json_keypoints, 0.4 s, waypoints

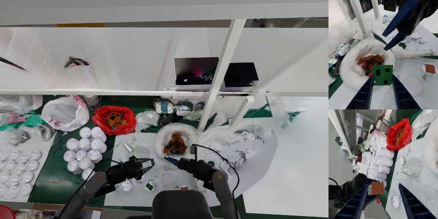R 365 -12 204, 44 87 -23, 22 -35 -91, 56. L 348 82 186, 37 -87 -34, -93 -34 -14, 31. Camera 72 7 1299, 47 0 -88, -3 -100 -1
{"right": {"points": [311.9, -116.3, 231.0, 356.8, 1.2, 238.2, 373.6, -25.7, 168.9]}, "left": {"points": [304.1, 185.8, 226.5, 324.8, 73.2, 182.4, 372.0, 90.6, 189.3]}}

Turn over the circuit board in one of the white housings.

{"right": {"points": [327.9, -99.2, 213.0, 364.0, 18.7, 237.2, 371.6, 7.8, 163.5]}, "left": {"points": [289.1, 172.1, 207.0, 337.7, 61.5, 193.0, 371.1, 83.1, 195.0]}}
